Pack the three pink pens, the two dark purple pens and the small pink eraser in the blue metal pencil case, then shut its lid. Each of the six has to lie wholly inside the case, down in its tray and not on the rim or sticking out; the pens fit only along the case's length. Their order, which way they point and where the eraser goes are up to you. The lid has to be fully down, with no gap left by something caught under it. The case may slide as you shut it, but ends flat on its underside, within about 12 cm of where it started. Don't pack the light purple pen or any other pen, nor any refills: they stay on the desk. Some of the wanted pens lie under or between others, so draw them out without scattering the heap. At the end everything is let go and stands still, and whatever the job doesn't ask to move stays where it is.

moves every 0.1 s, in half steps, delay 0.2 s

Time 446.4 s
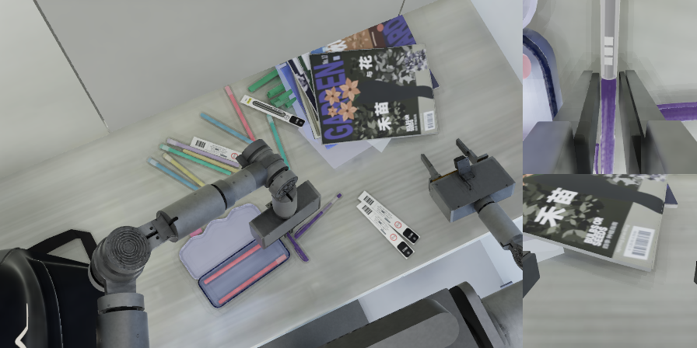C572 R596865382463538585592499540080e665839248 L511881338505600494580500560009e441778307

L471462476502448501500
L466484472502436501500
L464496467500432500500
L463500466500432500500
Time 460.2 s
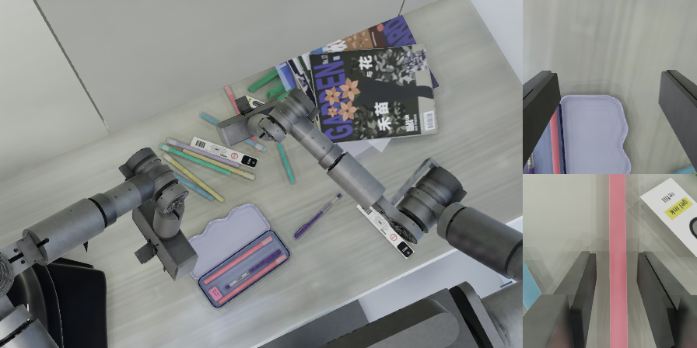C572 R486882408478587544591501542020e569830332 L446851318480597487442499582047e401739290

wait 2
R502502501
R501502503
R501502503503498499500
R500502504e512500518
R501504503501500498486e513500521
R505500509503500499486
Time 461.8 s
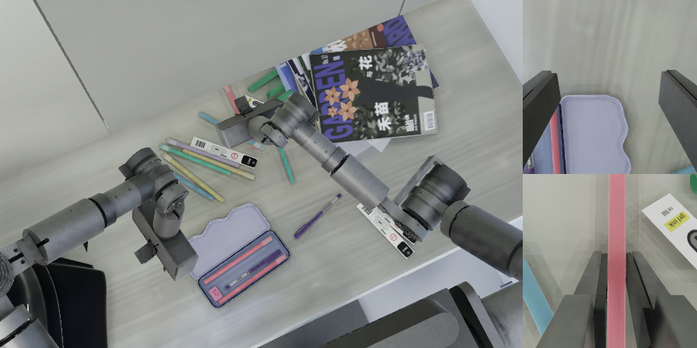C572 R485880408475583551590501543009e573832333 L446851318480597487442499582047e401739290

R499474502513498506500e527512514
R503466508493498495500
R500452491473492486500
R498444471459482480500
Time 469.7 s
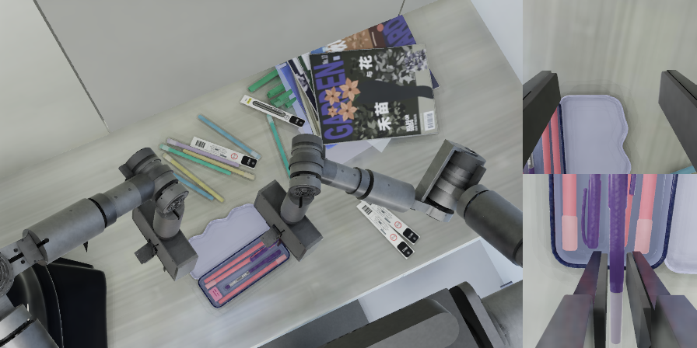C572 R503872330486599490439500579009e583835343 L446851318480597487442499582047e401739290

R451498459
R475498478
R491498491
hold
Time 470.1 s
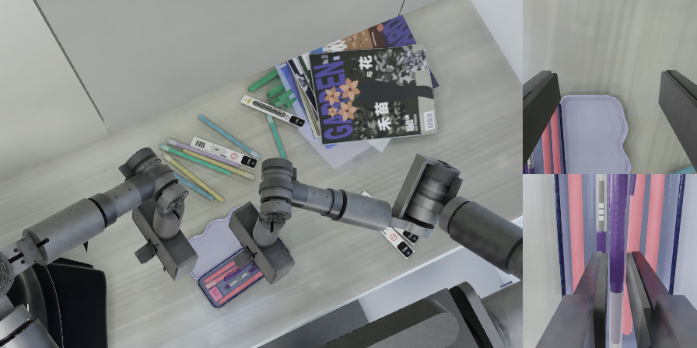C572 R491873320486598489442500581009e573833335 L446851318480597487442499582047e401739290

hold
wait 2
R502514501500502500500
R505528504
R505528502
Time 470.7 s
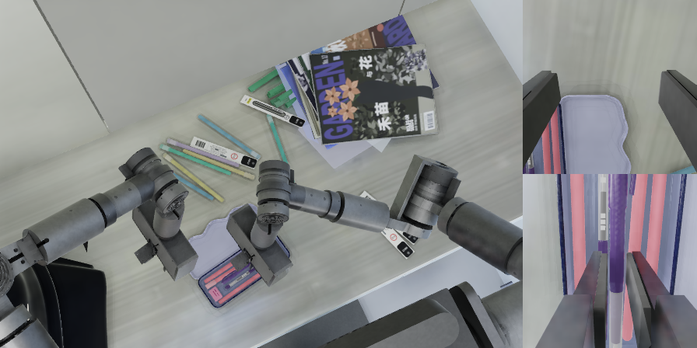C572 R491873319486598490442500581009e573833334 L446851318480597487442499582047e401739290

R504524502
R502518501
R502514501
R500508500498500499504
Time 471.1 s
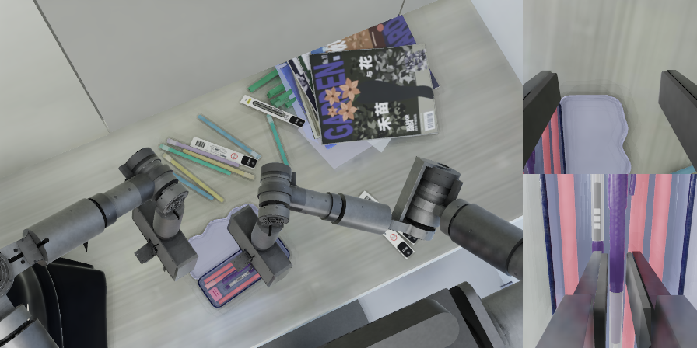C572 R491878320485598490443500582009e574834334 L446851318480597487442499582047e401739290

R501504498e503496512
Re503496512
R500500504
hold
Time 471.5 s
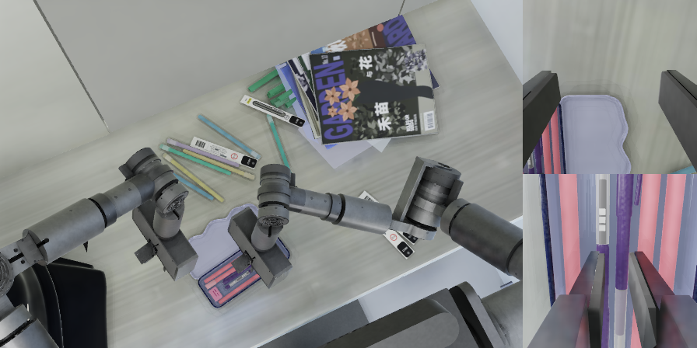C572 R491880319486598489442501582011e575835334 L446851318480597487442499582047e401739290

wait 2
R500480504
R499458508498500504500
R491458540491500516500
R486468571485500524500
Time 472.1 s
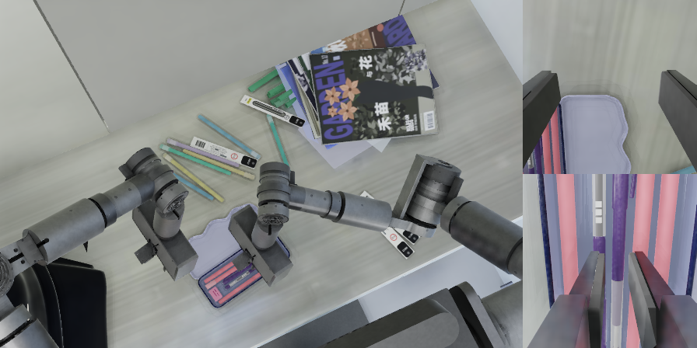C572 R491877320486598489442501582011e576834336 L446851318480597487442499582047e401739290

R488480602478504530508
R485486614474504534508
R491492610478504530506
R493494595481504524500
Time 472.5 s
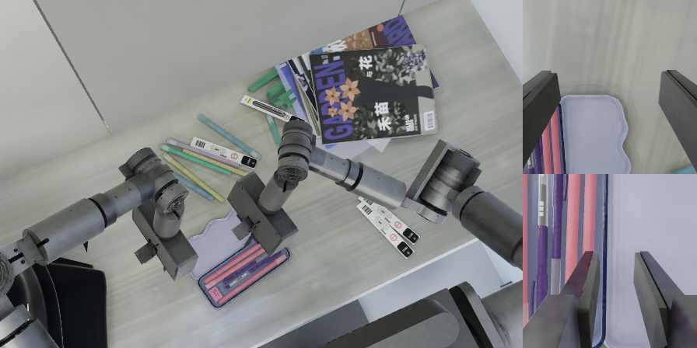C572 R487870335467591477441500581018e582834343 L446851318480597487442499582047e401739290

R493494569485502520500
R496496553487502514500
R499498528492502508500
R500502509
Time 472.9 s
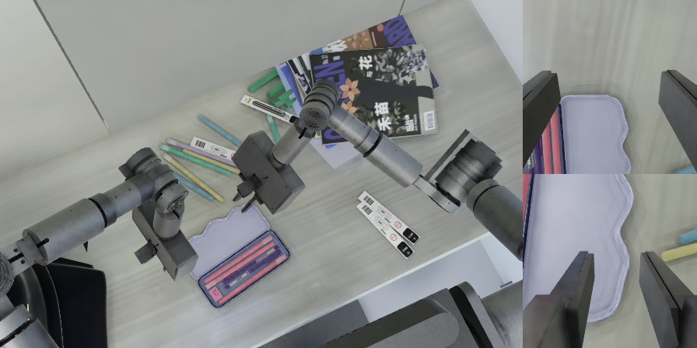C572 R485869351452581465442500581022e590835348 L446851318480597487442499582047e401739290

hold
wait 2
R492516494 L519506511501500498506
R486532487 L538512519501500498506
R484540482 L556516527502500496506
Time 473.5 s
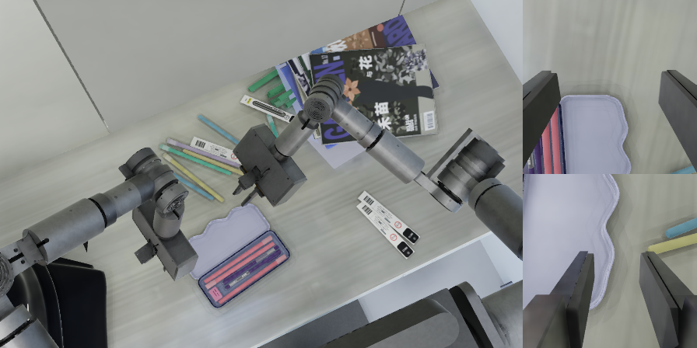C572 R485869354450579464443501582022e591835348 L446851319480597487442499582049e402739291

R482542481 L565520531
R485534485 L556518527501502498500
R490524489 L546514520
R494514493 L525508509
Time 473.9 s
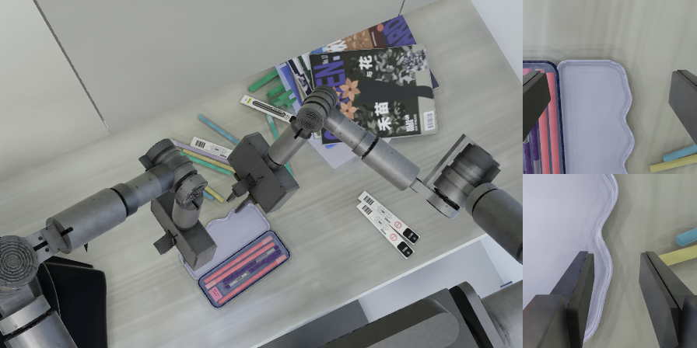C572 R481876352449578464443500582022e589836346 L456854324482598488442499581056e409742296

R496510494 L508504501
R497506497500500500477
R499502497500500500477
R500500500500500500495
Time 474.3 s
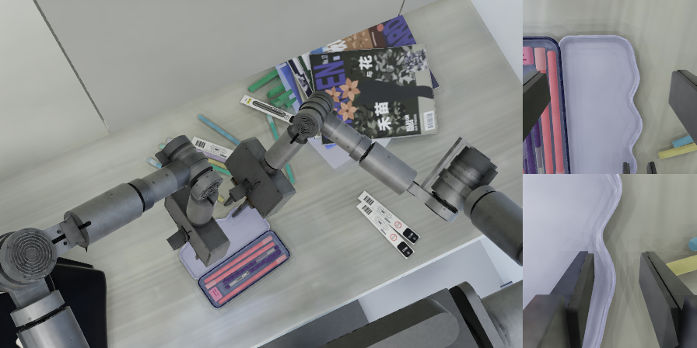C572 R480879350449578464443501582014e588837344 L461855326482598488443499582056e414743298

hold
hold
hold
R501498498502500501497 L504500502
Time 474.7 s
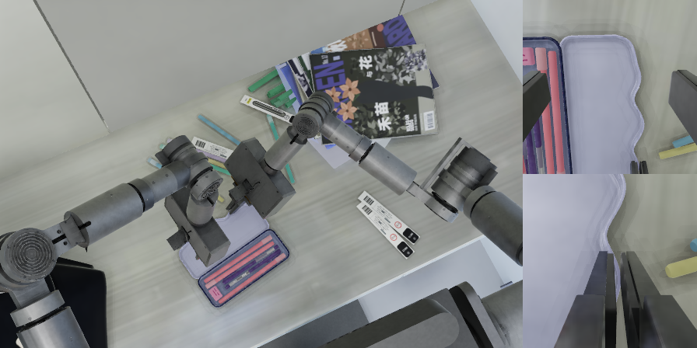C572 R480879350449578464443501582003e589837344 L461855326482598488443499582056e414743298

R500494500504500502497 L505502504
R501488498513498510497 L508504506
R501480498523500517497 L510504507
R508472492539500526497 L508506506
R512462488550500535497 L507510505
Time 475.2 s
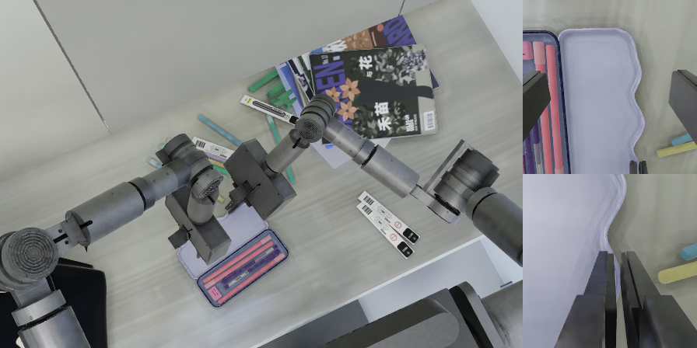C572 R479877350446578470443492581003e592839342 L461856327482598488442499582056e415744299

R520462478555500539497 L505516502
R526462472558500541497 L504522502
R530472467552500536497 L503532497
R528482466545500531498 L502538495
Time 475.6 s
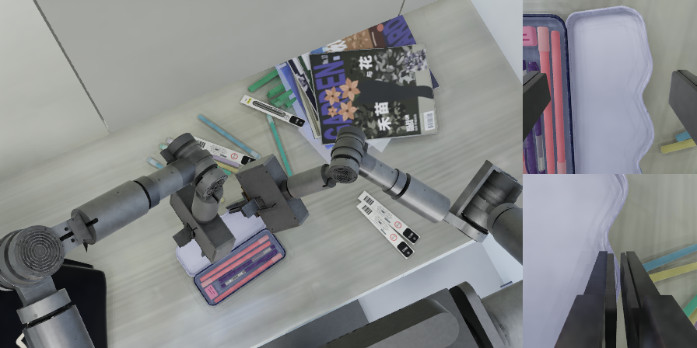C572 R480869349428569494449453573003e606848336 L463857328483598488442500582056e416745300

R522492475532500521498 L504538491
R519500478520498513498 L507538488
R509502489508500506498 L508526486
R506506496 L511516485
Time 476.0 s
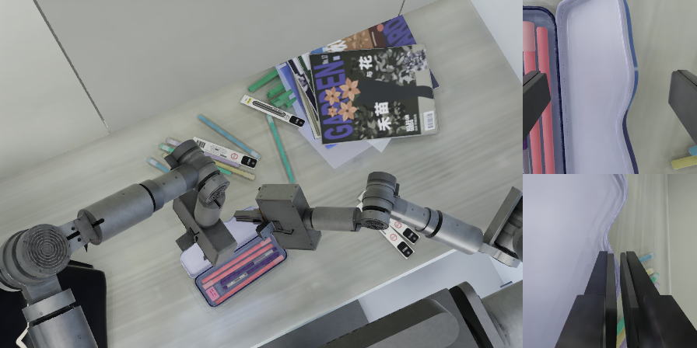C572 R484863343414549515465421551003e624856324 L464864328483598489442499582056e417749301

L506506492
L502502496
hold
hold
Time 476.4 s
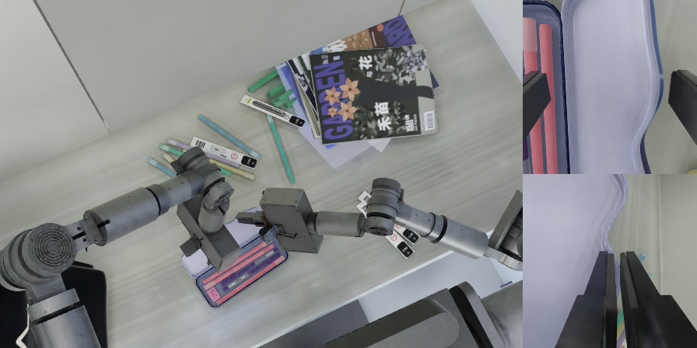C572 R485862342412545517467418547003e627857323 L465868325483598488442500581056e419752302

R500500500500500500514 L504500502501502498500
R500500500500500500511 L507502505501504498500
R505498498500500500506 L504502502
R510496498
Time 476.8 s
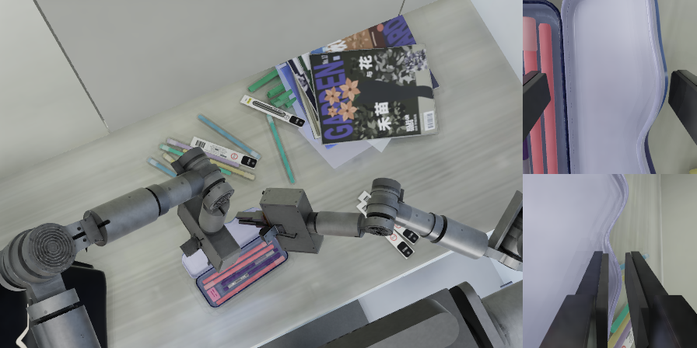C572 R485862342412545517467418547008e627857323 L466868325483598489442499582056e419752302

R519492497
R524488495
R508466512495506491500 L501500498500500500495
R489448530491512481500 L501498498500500500495
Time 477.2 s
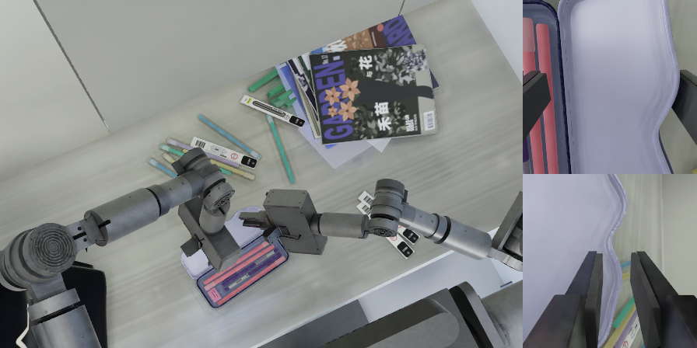C572 R487862341413546517466419547014e628857322 L466868325483598489443500582056e419752302

R471446540478510475500 L504492495
R469466541464506469500 L506488492
R472474544462506468500 L509484489500500500495
R471474542465506469500 L510482487500500500495
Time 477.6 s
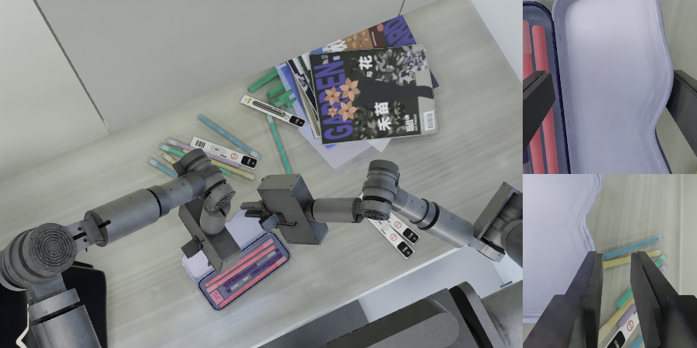C572 R487857346424564514456434561014e612853329 L466868324483598489443500582052e419752302

R475478537471504472500 L512482483500502500494
R477478532474502475500 L513482480500502500496
R483484523481500483500 L516484479500500500495
R486486516488500488500 L517486477
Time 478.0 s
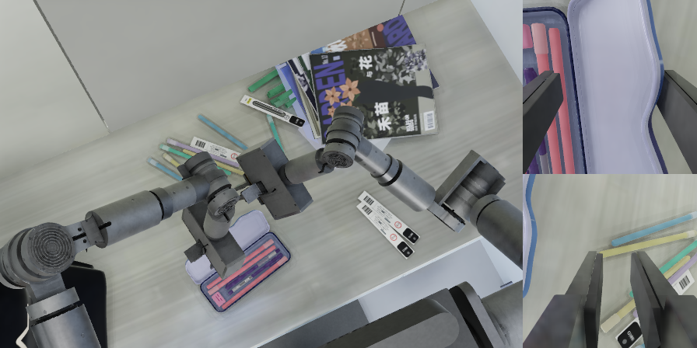C572 R484855354442581498446463576014e592840341 L469865321483598489444500583043e419749302

R493492510492500492500 L517492477502500501495
R495494507 L517496477
R498498504 L515498476
L513500480
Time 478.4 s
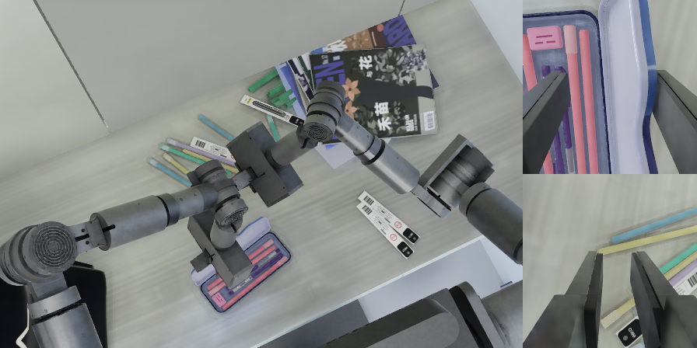C572 R482854357449585491444474579014e584833345 L472863316483598489443500582036e421747302

L512506483
L510508487
L507512490
L505514493
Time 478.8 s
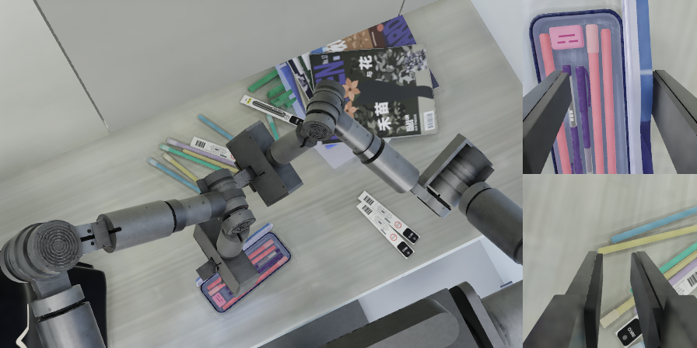C572 R482854358449585491444474579014e584833346 L474863313483598489443499582036e422746302

L506516492498500499508
L507518488498500499508
L507522488500500500512
L507522488500502500510
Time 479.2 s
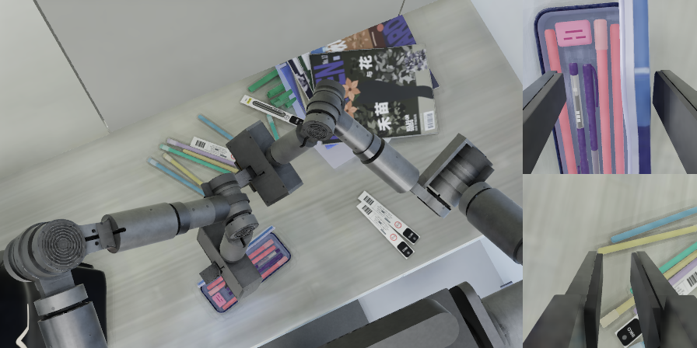C572 R482853358449585491444474579014e584833346 L476865311483598489444500583041e423747303

L509518484500502500514
L509516484500500500511
L510514483500500500513
L513512481500500500509
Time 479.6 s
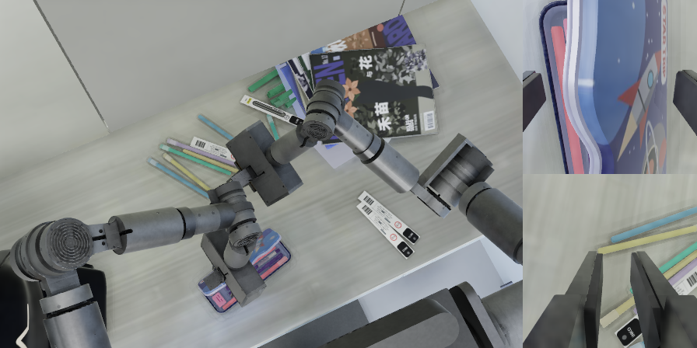C572 R482853358449585491444474579014e584833346 L478869309483598489444499583062e426750304

L513510480
L513512480e507520505
L512514483e505524504
L512514483
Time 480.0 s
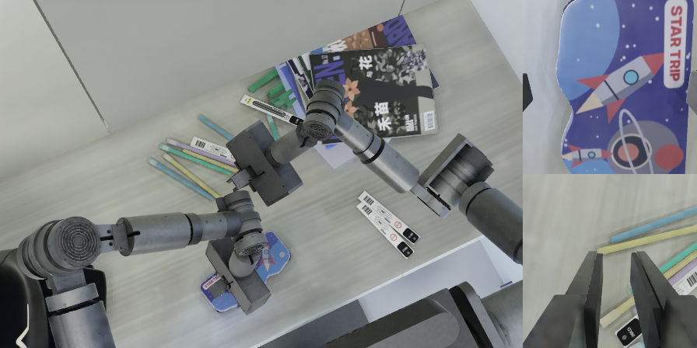C572 R482853358449585491444474579014e584833346 L480872305483598490443499582073e428751305

L507512488
L505512493
L502510496
L501508498
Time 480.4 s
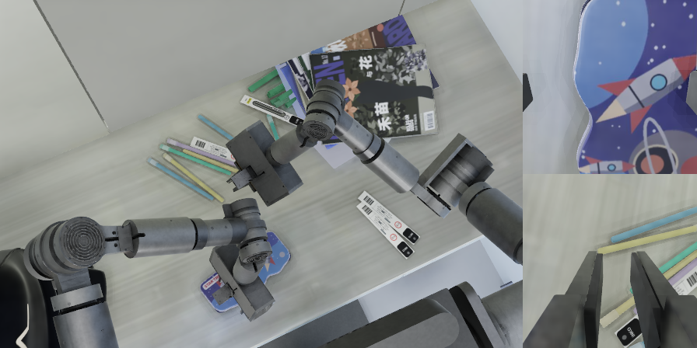C572 R482853358449585491444474579014e584833346 L482874302483598489444499583073e429755305

L501506498e493520501
L500506500e491522500
L503504497
hold
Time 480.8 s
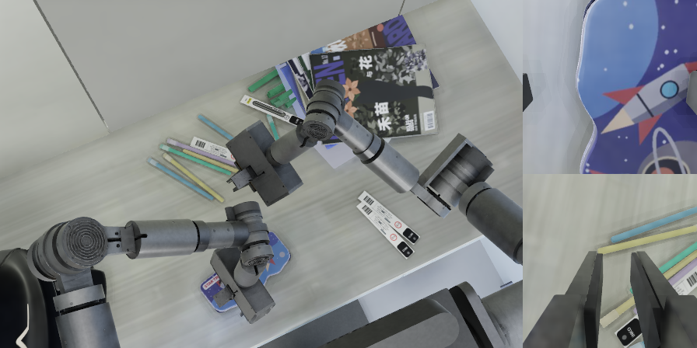C572 R482853358449585491444474579014e584833346 L482876301483598489444499583073e429757306

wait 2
L498476504
L498452505
L479442537
L463442564
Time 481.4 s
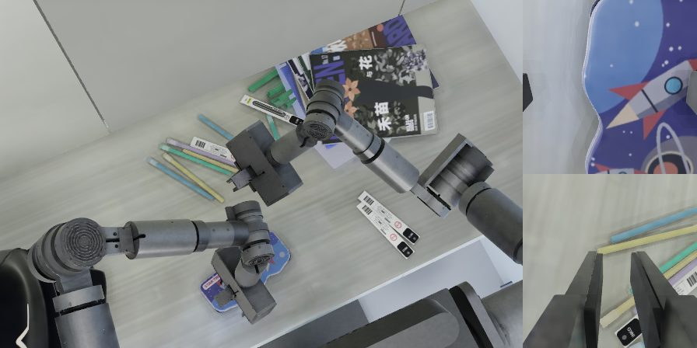C572 R482853358449585491444474579014e584833346 L482874301483598489444500583073e428757305

L445448589502496501500
L438454602
L442460597500494500500
L449466587
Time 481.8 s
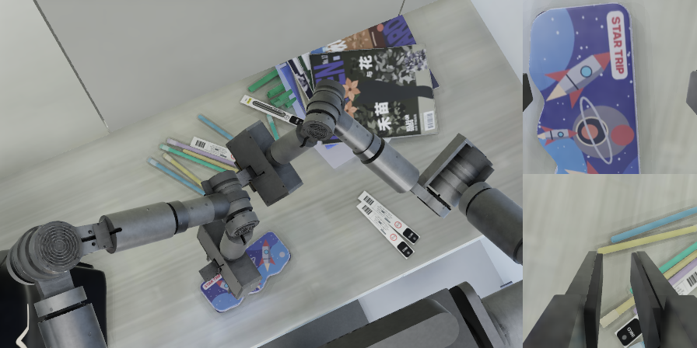C572 R482853358449585491444474579014e584833346 L476864312483598489445500584073e422751303

L459474567
L469480550
L484490526
L496498509
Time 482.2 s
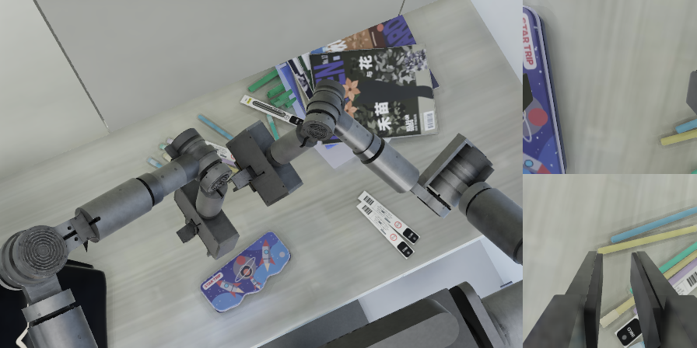C572 R482853358449585491444474579014e584833346 L464857331483598488443500582073e417749301

hold
hold
hold
hold
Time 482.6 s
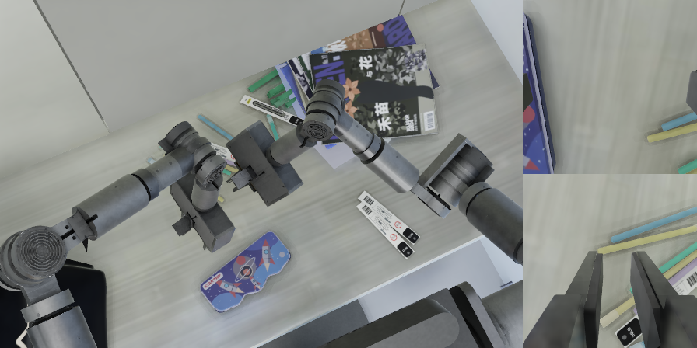C572 R482853358449585491444474579014e584833346 L463856333483598488443500582073e416749300

hold
hold
hold
hold
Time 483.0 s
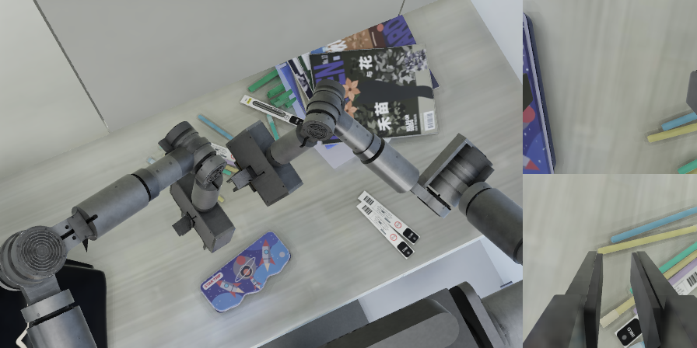C572 R482853358449585491444474579014e584833346 L463856333483598488443500582073e416749300

hold
hold
hold
hold
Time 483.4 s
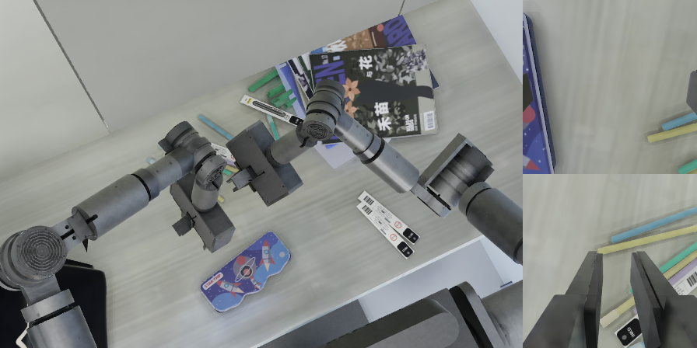C572 R482853358449585491444474579014e584833346 L463856333483598488443500582073e416749300

done
